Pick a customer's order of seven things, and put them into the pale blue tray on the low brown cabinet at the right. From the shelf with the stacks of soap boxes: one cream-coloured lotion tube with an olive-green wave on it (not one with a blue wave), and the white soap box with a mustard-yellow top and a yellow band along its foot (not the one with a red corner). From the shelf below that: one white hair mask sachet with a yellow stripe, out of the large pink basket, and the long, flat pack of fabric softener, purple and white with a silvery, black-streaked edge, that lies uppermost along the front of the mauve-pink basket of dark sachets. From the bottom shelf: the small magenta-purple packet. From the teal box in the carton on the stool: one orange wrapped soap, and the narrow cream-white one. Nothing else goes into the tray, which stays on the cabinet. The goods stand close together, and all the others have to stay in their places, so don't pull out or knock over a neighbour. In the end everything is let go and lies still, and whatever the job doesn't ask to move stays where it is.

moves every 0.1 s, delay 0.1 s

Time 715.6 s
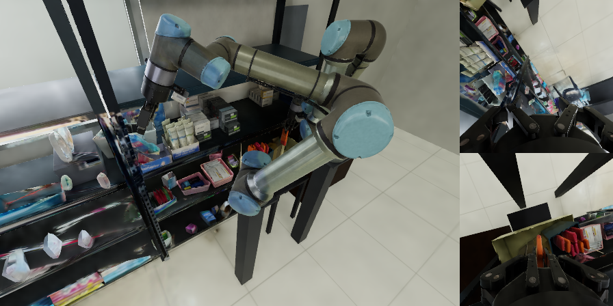C539 R597704550487599505403488479020 L431598397455589500501501400088

R547486516499523509490
R547486514500524510490
R546487512501523510490
R544488509502522509490
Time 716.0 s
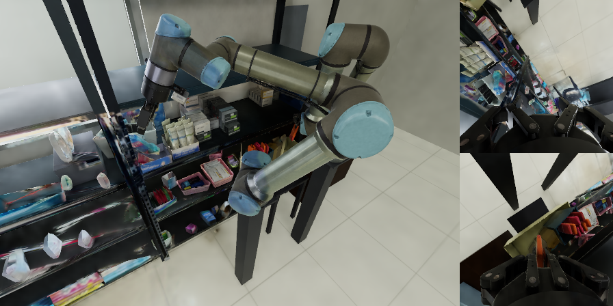C539 R614699556477597509403477507020 L431598397455589500501501400088

R541489507503521508490
R537490506503519507490
R532491505504517507490
R526493503503514505490
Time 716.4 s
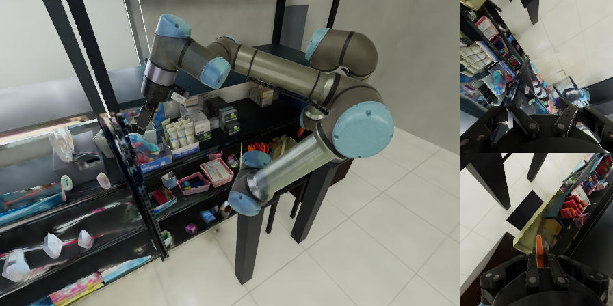C539 R629695559471594519411466531020 L431598397455589500501501400088

R519495502503511504490
R512498501502507502490
R505499500501503501490
hold
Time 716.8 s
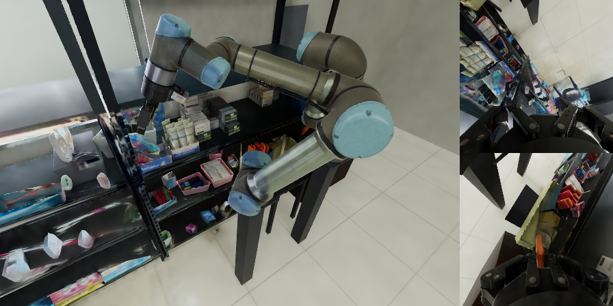C539 R635693560470592526417461540020 L431598397455589500501501400088

hold
hold
hold
R502499503500501500490
R508496512502503501490
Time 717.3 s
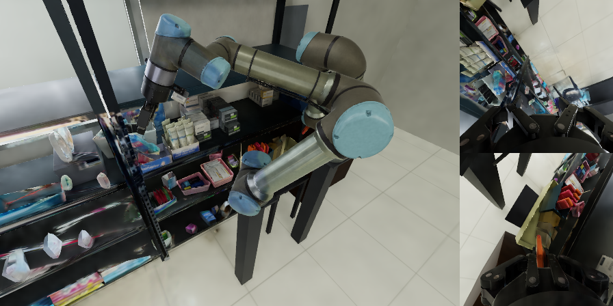C539 R635693560470592526417461541020 L431598397455589500501501400088

R518493525504507502490
R528489538507511503490
R537487549509515504490
R545486556511517505490
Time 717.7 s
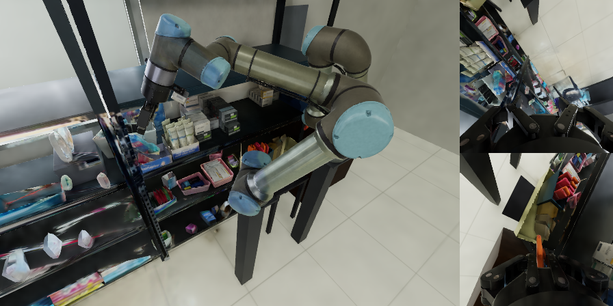C539 R642690570470589534422457546020 L431598397455589500501501400088

R553487561512518506490
R559490563513519507490
R562493563514519508490
R562498559515518509490
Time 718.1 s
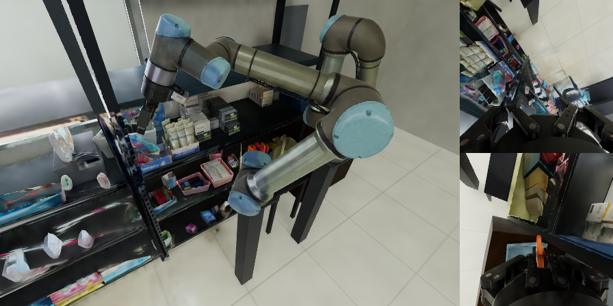C539 R662685592474580553438444554020 L431598397455589500501501400088

R561502553515517510490
R559507547515516511490
R553510539514514511490
R546514532513512510490
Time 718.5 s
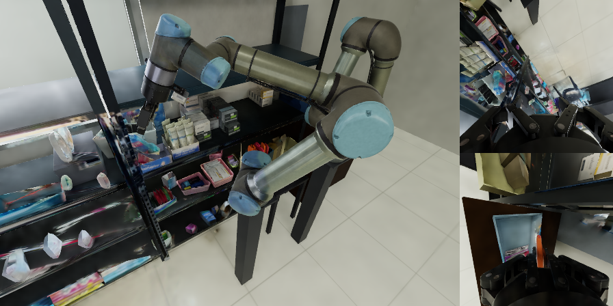C539 R683686611478565572457427553020 L431598397455589500501501400088

R538516524512510509490
R531516517511508508490
R523515511509505507490
R516512507506504505490
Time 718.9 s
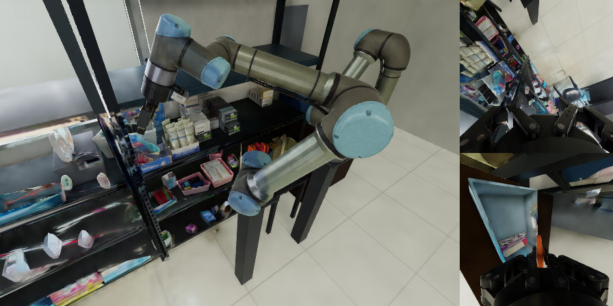C539 R697691620481552584472416546020 L431598397455589500501501400088

R509508504504502503490
R504503501
hold
hold
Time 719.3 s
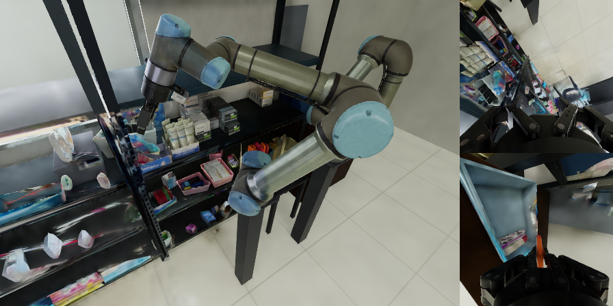C539 R700694621482547586476413542020 L431598397455589500501501400088

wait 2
R501506502
R502511504
R504515506
R503515506
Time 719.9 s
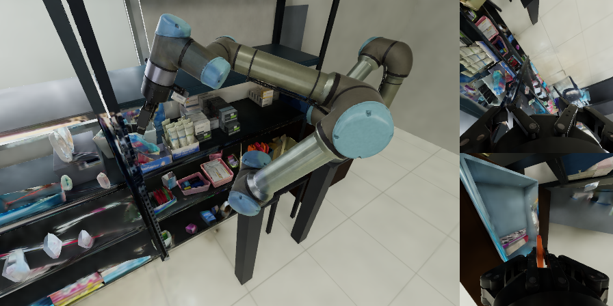C539 R701696622482547587477412542020 L431598397455589500501501400088

R503515505
R502515503
R501515502
R500515501
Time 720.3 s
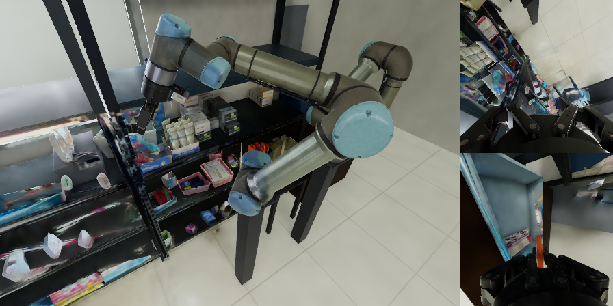C539 R702701623482547587477412542020 L431598397455589500501501400088

R499512500
R500511500
R500508500
R500508500
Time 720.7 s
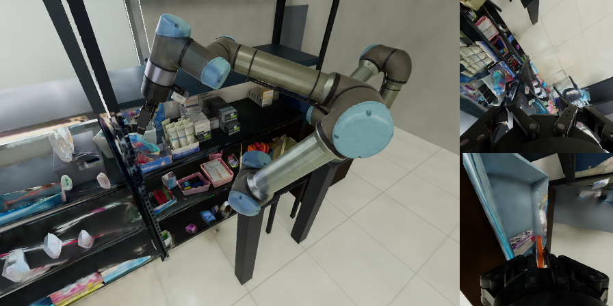C539 R702706624482547587477412542020 L431598397455589500501501400088

R500504500
R500502500
R501500500500500500515
R500501500500500500515
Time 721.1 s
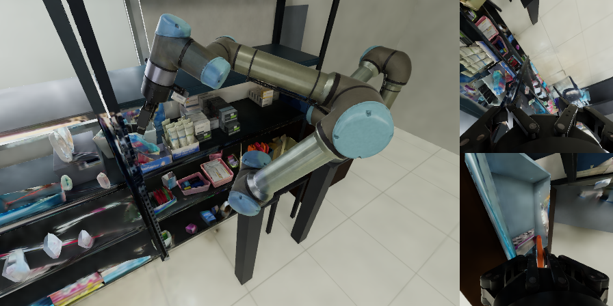C539 R702707624482547587476412542020 L431598397455589500501501400088

R500500500500500500515
R500500500500500500507
hold
hold
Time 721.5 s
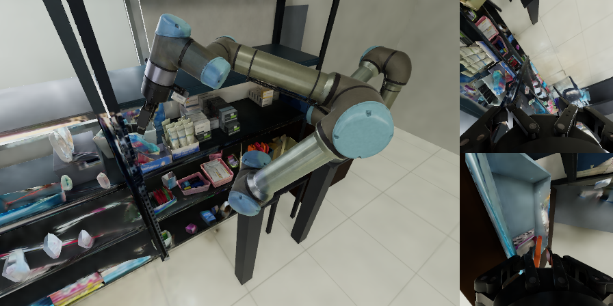C539 R702707623482547587477412542035 L431598397455589500501501400088

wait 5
R501496496
R502492492
R502489488
R502489488
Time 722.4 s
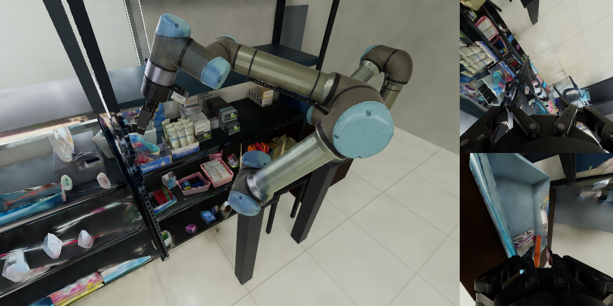C539 R702706622482547586477412542035 L431598397455589500501501400088

R501493492
R502492494
R502490494
R502485492500500500530
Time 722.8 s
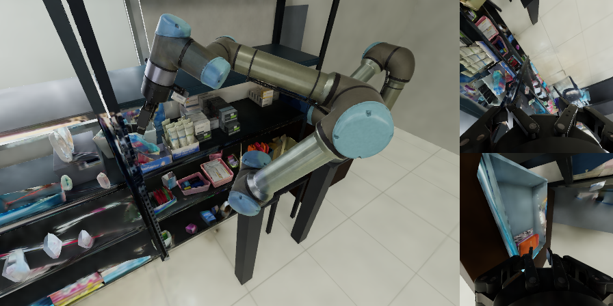C539 R703702619482547586477412542035 L431598397455589500501501400088

R501484493500500500530
R501490496500500500529
R501490497500501500515
R501489496
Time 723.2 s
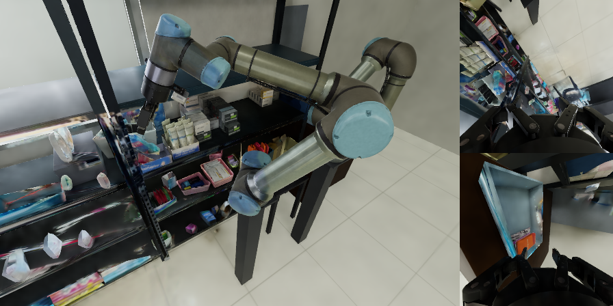C539 R703698617482547586476412542064 L431598397455589500501501400088

R501490497
R501496498
hold
hold
